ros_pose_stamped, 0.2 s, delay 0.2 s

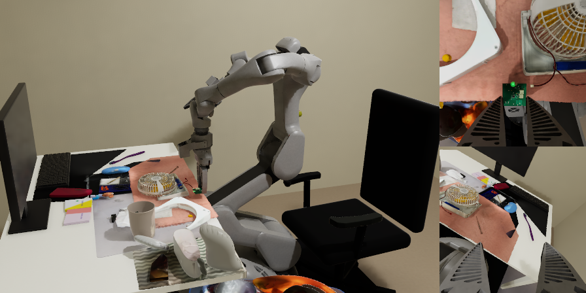R 369 -263 227, 78 2 -63, 31 -88 36, 118. L 469 190 44, 0 0 -100, -5 -100 0, 44. Camera 962 1748 820, -32 -88 -34, -94 34 0
right_pose: {position: {x: 0.3695, y: -0.2627, z: 0.2267}, orientation: {x: 0.875, y: 0.225, z: 0.418, w: 0.097}}
right_gripper: {position: 0.1185}
left_pose: {position: {x: 0.4689, y: 0.1903, z: 0.0436}, orientation: {x: 1.000, y: -0.025, z: -0.001, w: 0.001}}
left_gripper: {position: 0.0442}

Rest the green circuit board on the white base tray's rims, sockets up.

left_pose: {position: {x: 0.4762, y: 0.1964, z: 0.0592}, orientation: {x: 0.984, y: -0.179, z: -0.002, w: -0.001}}
left_gripper: {position: 0.0392}
